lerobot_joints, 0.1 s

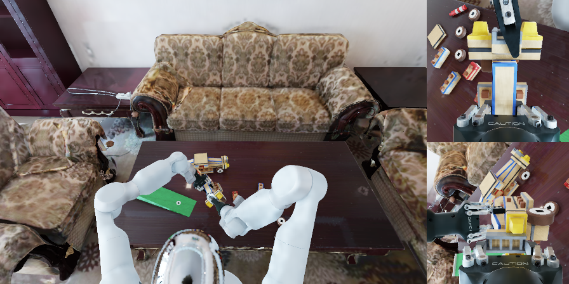R joints 69 76 -125 124 -146 34 -24, 505 -2 252, 69 40 -60, -26 -64 -73, 64. L joints -33 -63 77 -65 -16 -31 52, 589 4 193, 0 -53 -85, -47 75 -47, 31. Camera -81 -59 1262, 70 4 -71, 3 -100 -3
{"right_j1.pos": 68.8, "right_j2.pos": 76.2, "right_j3.pos": -124.9, "right_j4.pos": 124.1, "right_j5.pos": -145.6, "right_j6.pos": 33.8, "right_j7.pos": -23.5, "right_grip.pos": 63, "left_j1.pos": -32.8, "left_j2.pos": -63.0, "left_j3.pos": 77.2, "left_j4.pos": -64.9, "left_j5.pos": -16.4, "left_j6.pos": -30.8, "left_j7.pos": 51.8, "left_grip.pos": 31}

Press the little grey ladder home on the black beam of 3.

{"right_j1.pos": 68.7, "right_j2.pos": 76.2, "right_j3.pos": -124.9, "right_j4.pos": 124.1, "right_j5.pos": -145.6, "right_j6.pos": 34.0, "right_j7.pos": -23.7, "right_grip.pos": 75, "left_j1.pos": -32.9, "left_j2.pos": -62.9, "left_j3.pos": 77.2, "left_j4.pos": -65.2, "left_j5.pos": -16.2, "left_j6.pos": -30.0, "left_j7.pos": 51.8, "left_grip.pos": 0}
